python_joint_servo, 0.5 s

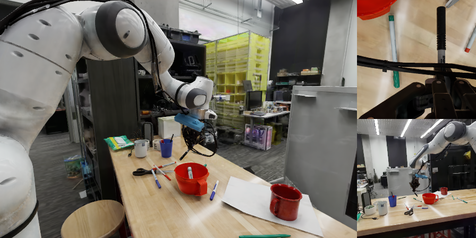R joints -11 28 7 -99 13 128 -9, 673 -7 123, 3 23 -97, 7 97 23, 8. Camera -44 -406 432, 82 54 -20, 54 -84 -1
arm.servo_j([-0.192, 0.484, 0.128, -1.720, 0.225, 2.230, -0.153])
arm.gripper.move(0.008)

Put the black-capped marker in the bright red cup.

arm.servo_j([-0.348, 0.177, 0.220, -2.060, 0.458, 2.459, -0.771])
arm.gripper.move(0.000)
